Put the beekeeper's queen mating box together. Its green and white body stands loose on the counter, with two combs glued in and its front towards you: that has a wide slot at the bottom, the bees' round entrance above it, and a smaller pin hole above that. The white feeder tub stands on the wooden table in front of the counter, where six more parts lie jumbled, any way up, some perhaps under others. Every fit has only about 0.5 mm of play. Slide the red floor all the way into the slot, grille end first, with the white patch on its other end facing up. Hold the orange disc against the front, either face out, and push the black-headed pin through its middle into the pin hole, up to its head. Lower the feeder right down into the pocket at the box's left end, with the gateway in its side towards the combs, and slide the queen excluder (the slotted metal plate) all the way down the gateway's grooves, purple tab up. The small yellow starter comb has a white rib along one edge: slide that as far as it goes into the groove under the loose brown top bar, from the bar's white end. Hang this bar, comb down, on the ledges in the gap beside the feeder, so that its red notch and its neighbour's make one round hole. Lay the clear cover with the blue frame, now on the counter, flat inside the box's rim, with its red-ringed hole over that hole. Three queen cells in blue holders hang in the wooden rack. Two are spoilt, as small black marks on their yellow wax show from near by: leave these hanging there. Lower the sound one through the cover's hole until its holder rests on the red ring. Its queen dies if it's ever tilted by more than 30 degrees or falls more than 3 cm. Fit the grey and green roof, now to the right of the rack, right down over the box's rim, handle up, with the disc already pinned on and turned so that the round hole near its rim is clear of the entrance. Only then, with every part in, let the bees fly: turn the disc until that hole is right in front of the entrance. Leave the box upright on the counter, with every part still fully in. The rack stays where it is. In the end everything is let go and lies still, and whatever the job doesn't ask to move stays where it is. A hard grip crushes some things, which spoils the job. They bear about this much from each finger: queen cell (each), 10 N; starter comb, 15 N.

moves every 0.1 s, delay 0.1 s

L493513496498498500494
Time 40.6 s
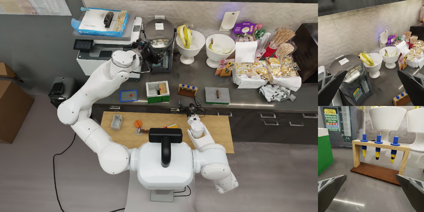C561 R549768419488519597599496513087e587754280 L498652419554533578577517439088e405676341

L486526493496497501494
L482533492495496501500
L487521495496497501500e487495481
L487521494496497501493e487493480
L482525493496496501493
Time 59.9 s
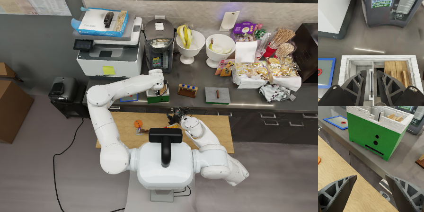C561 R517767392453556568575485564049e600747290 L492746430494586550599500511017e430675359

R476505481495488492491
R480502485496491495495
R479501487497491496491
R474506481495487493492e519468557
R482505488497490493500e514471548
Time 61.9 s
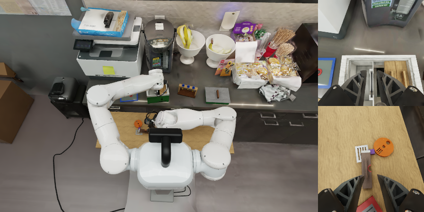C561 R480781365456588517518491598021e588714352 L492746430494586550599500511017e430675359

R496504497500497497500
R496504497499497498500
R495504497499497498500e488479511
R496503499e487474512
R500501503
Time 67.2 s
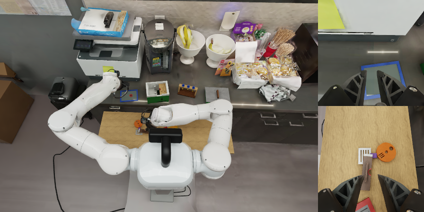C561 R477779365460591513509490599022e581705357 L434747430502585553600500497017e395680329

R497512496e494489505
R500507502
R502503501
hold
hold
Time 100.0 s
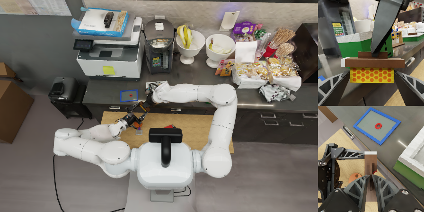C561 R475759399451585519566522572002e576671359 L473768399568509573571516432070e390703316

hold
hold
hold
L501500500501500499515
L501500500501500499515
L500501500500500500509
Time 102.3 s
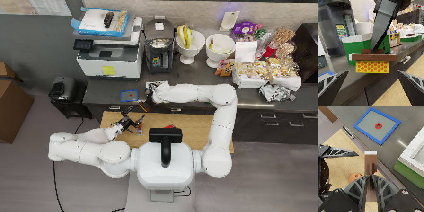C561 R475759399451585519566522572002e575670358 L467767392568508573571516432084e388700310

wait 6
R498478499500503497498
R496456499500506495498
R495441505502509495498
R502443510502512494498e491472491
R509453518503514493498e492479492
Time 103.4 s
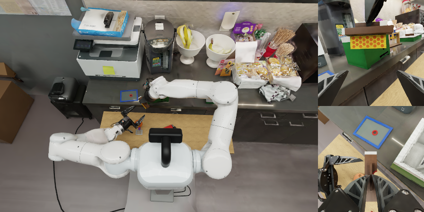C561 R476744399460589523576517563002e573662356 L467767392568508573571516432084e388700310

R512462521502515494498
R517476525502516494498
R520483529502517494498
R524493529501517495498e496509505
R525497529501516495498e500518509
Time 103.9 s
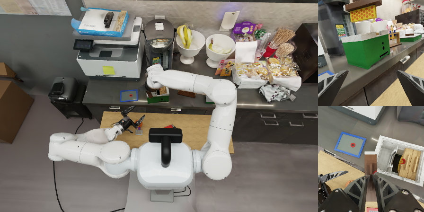C561 R485730411480592534592506539002e568654354 L467767392568508573571516432084e388700310

R514502517499510498498
R510503515500509499498
R513505516500509498498
R515506516500509498498e501523509
R512505512500507498498e503525510
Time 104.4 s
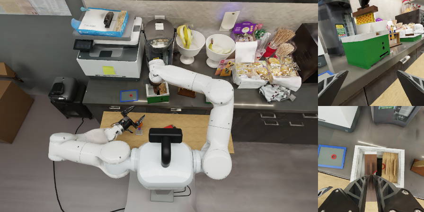C561 R495731422494592539598499518002e567660357 L467767392568508573571516432084e388700310

R503508506498504501498
R501507507
R501508505
R501508504499501499498e499515505
R502507504e498516505
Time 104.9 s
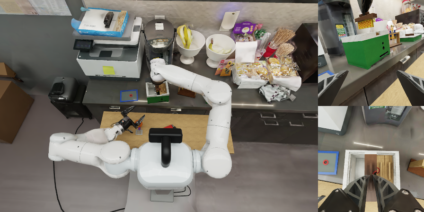C561 R497734425495593537599499514002e567667359 L467767392568508573571516432084e388700310

R498507503
R500505504500501500498
R500505502
R500503501
hold
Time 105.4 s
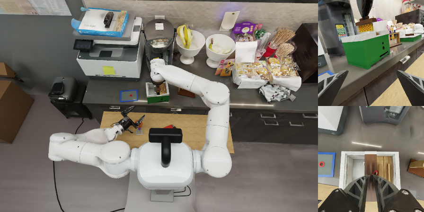C561 R497737426496593537599499512002e566672361 L467767392568508573571516432084e388700310

hold
hold
R501509500499500500498
R502518500498501500498
R502522500497501500498
R501519500
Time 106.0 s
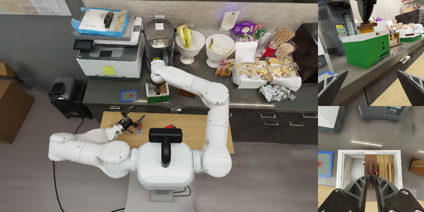C561 R497742426496594535599500511002e566673361 L467767392568508573571516432084e388700310

R502513500498500500498e500515503
R501509500e499514503
R499507500498501501498
R500504502
R499502503
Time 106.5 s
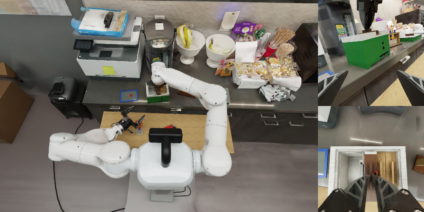C561 R498748427497595532599500511002e566679362 L467767392568508573571516432084e388700310

R498502502
R498503501
R499503500
R500502500
R500502500
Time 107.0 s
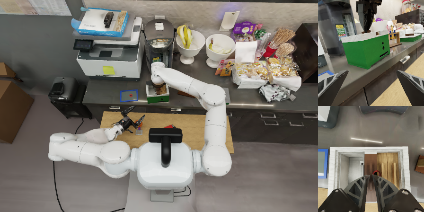C561 R497749427496595532599500511002e565679362 L467767392568508573571516432084e388700310

R500502500
R499502500e499507501
R498501500e498506501
R498501499
R499501500
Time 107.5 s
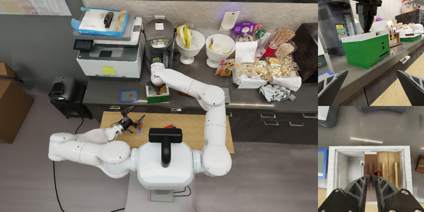C561 R497750427497595532599500511002e565681363 L467767392568508573571516432084e388700310

R499502500
R499502500
hold
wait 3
R499503500
R499505500
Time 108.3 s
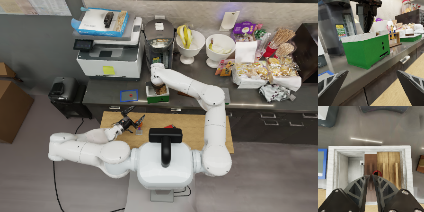C561 R497751427497595532599500511002e564682363 L467767392568508573571516432084e388700310

R500506499500501499498
R501505499
R500503500
hold
hold
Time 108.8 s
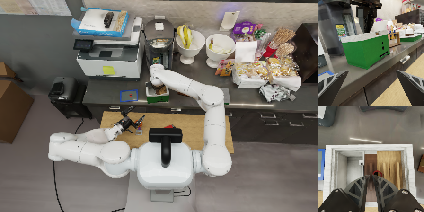C561 R497752427497595532600499510002e564682363 L467767392568508573571516432084e388700310

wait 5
R501501499499500500514
R501501499499500500511
R501501500500501500507
hold
hold
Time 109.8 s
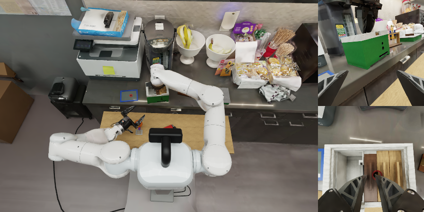C561 R497753427497595532600500509012e564682363 L467767392568508573571516432084e388700310

hold
R500488498
R500477496
R500469498
R500468498
R500480500
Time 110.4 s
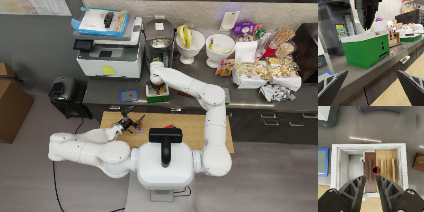C561 R497744425498595531600499509012e564679362 L467767392568508573571516432084e388700310

R499491502
R500497501
R500497501
R500497501
R500497501
R500497501
R500498501
hold
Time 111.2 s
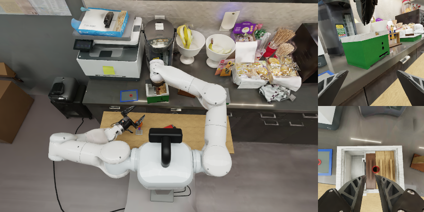C561 R497742425498595532600499509012e565677362 L467767392568508573571516432084e388700310

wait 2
L511506492494503506500
L523512485489505511500
L527508483488505512500
L528509482488505512500
L528507483488506512495
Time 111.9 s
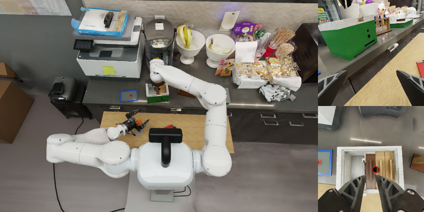C561 R497742425498595532600499509012e565677362 L477774384569534564563516424084e387698309

L529508482488506512495
L530507483488506512495
L531508482488506512500
L532507483488506511500
L532508482488507511500
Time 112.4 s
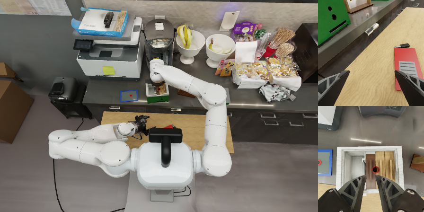C561 R497742425498595532600499509012e565677362 L488780375563561548553511416078e388698313

L522503491494505506500
L520502492495504505500
L517507489492503508500
L521504489493505507500
L514501495497503504500
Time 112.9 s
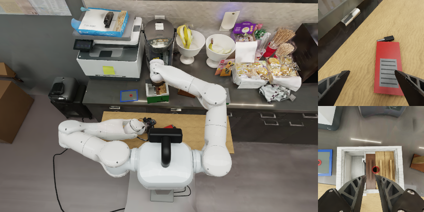C561 R497742425498595532600499509012e565677362 L499785367555578531545504411078e394701327

L511501497498502503500
L509504495496502504500
L510503496496502504500
L508502498498502503500
L507501498498502502500
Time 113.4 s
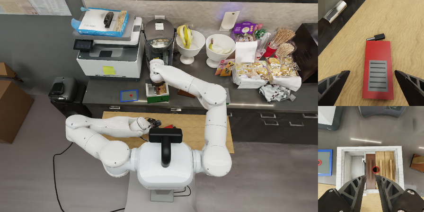C561 R497742425498595532600499509012e565677362 L503786365551583525542502409078e399703334

L506502498497501503500
L506502499498501503500
L507502498498501502500
L504501499
L502500501
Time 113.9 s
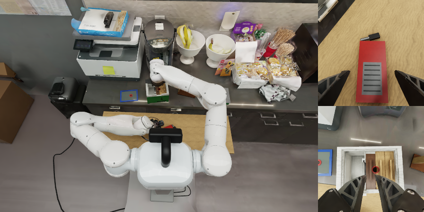C561 R497742425498595532600499509012e565677362 L506787363547586520540500408078e403704338

hold
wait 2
L502507502500500501500
L503512502
L504513501
L503512500499501500500
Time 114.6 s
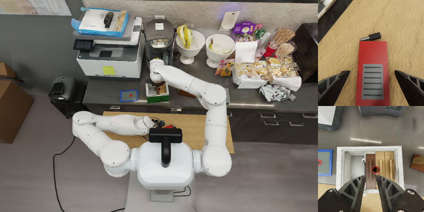C561 R497742425498595532600499509012e565677362 L507790364547586521540500408078e404705340

L502509500
L501505500
L502505500
L502507500
L502508500
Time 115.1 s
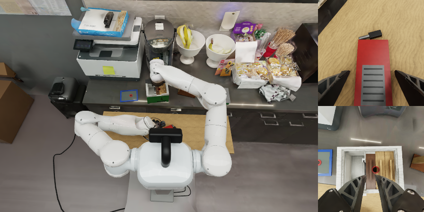C561 R497742425498595532600499509012e565677362 L508794364547586520540500408078e406707341

L502507499
L501504499500500501460
L500502499500500501460
L500501499500501500460
L500501499500501500460
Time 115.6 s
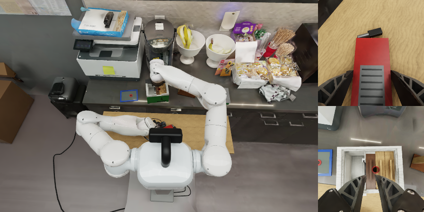C561 R497742425498595532600499509012e565677362 L509795364546586520539500408062e407708342

L500501500500500500460
L499501500499500500460
hold
hold
hold
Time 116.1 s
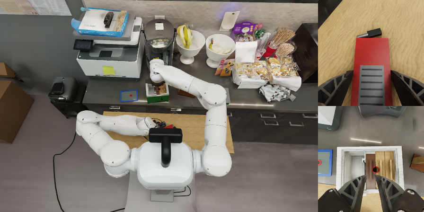C561 R497742425498595532600499509012e565677362 L509795364547586519539500408062e407708342

hold
L500491500
L500482500
R501497493499500508506 L499470504508504497490
R501495486498500516506 L496463507515508495490
R501495481497499518509 L491469506518510493490
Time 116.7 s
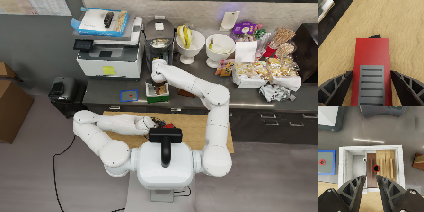C561 R497740424490594532599508508016e570678361 L508788365549584523535505406062e404705339

R499496479497499518507 L489474508521512492490
R500496478497499518510 L486479507522512493490
R501497477497498518507e539530486 L486478507522512492490
R500498477497498518511e537535484 L486479506521512492490
R499499476496498519508 L485479508521512493490
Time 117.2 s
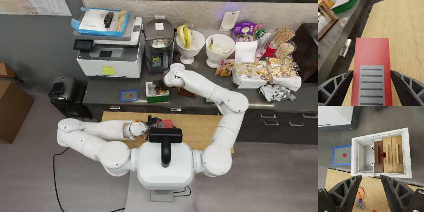C561 R498737413456586527590543508034e593687353 L503774369570559539514542410062e392697324

R500498476497498519511 L485479509522512493490
R501499475497498518507 L485480510522512493490
R501501473496497518511 L485480509522511493490
R502501474496497518508e525526472 L486479510522511493490
R503503473496498517512e523525471 L487480509522512493490
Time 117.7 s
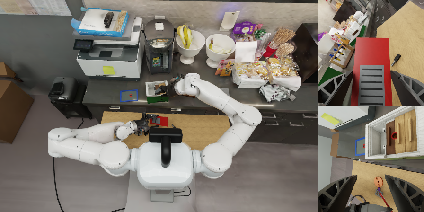C561 R499736402429567521569571509051e609698340 L497762373587531539504574433062e388695314

R502503472496498518509 L487480509522512493490
R503505470495497517512 L487480509522513493490
R503506470494497517509 L489479509522513493490
R503507469494497517510 L489479509522513493490
R504509468494497517506 L490479508523513492490
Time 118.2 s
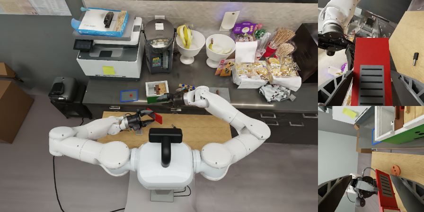C561 R500736388410541514542591505070e618706326 L490751377597504523504594467062e389696316

R505510466493497517505 L492483508519511494490
R505511465492497517500 L495487506514509495490
R504514463490497516500 L497489505510506496490
R505517461489498515500 L498493503507504498490
R503512475493499508500 L500495501504503499490
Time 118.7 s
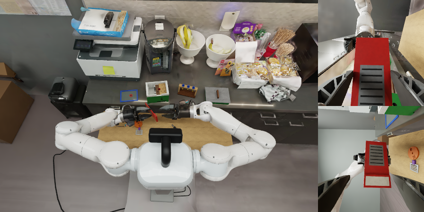C561 R502739373401515507514599496074e622710315 L487745379599492510509599489062e392698323

R500507490497499502500 L501497501
R499500498e499505498 L502498500
R499501498 L502498500
L502497499
L501497499
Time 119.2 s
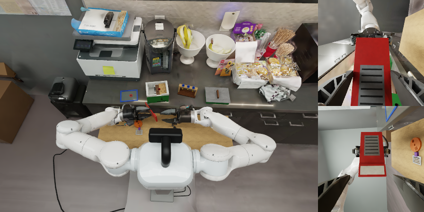C561 R502742368401510506510599492074e623711312 L487745380599491508509599491062e392698324

L501498499
hold
hold
hold
hold
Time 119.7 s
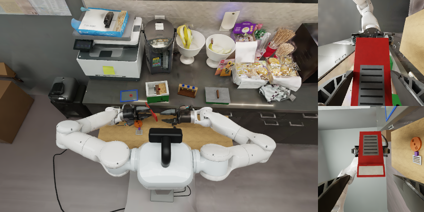C561 R502742368401510506510599492074e623712312 L487745379599491507510599491062e392698324

hold
R493501500
R486501500
R486501500
R489501499500501501500
R491501500
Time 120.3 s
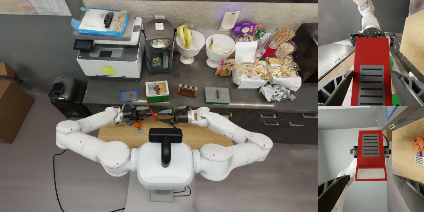C561 R497742369401510507509599493074e621714314 L487745379599491507510599491062e392698324

R492502498
R493502499
R493502499
R493502500
R495502500
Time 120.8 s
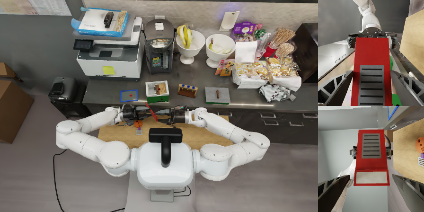C561 R493743369401509507509599493074e620716316 L487745379599491507510599491062e392698324

R498501500499500499494
R500501500500500499494
R500500500500500500487
R500500501500500500487
R500500500500500500487
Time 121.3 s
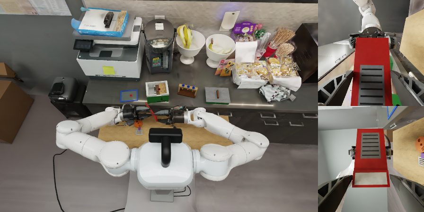C561 R492743368401510506509599492062e619717316 L487745379599491507510599491062e392698324

R500500500500500500487
R500500500500500500494
R500500500500500500494
R500500500500500500494
R500500500500500500504
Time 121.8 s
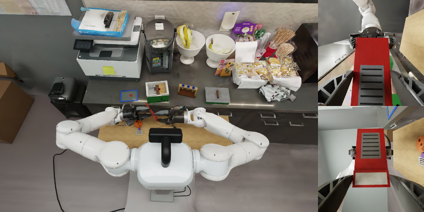C561 R492743368401510506509599492061e619717316 L487745379599491507510599491062e392698324

hold
hold
L500500500500500500514
L500500500500500500513
L500500500500500500511
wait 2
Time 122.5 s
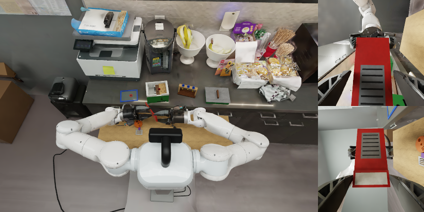C561 R492743368401510506509599492061e619717316 L487745379599491507510599491073e392698324

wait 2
L493501500
L488501499
L486503500
L488503500
L489503500
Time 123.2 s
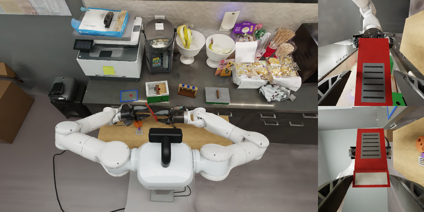C561 R492743368401510506509599492061e619717316 L483744379599490507510599492074e392698322

L491502500
L491503500
L491503499
L492503500
L495502500
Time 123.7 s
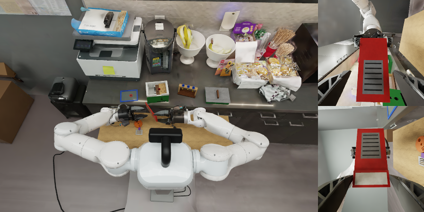C561 R492743368401510506509599492061e619717316 L479745379599490507510599492074e391698321

L498502500
L499502500
L499502500
hold
hold
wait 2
